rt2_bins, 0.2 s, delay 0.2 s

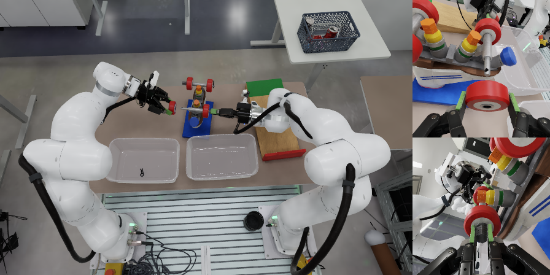R 447 -61 204, 17 99 2, 38 -5 -93, 17. L 477 128 199, -28 -83 -49, -95 16 27, 62. Camera -146 5 1179, 43 -3 -90, -5 -100 1

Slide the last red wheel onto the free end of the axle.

0 128 128 128 128 128 128 254 128 126 128 128 128 128 188
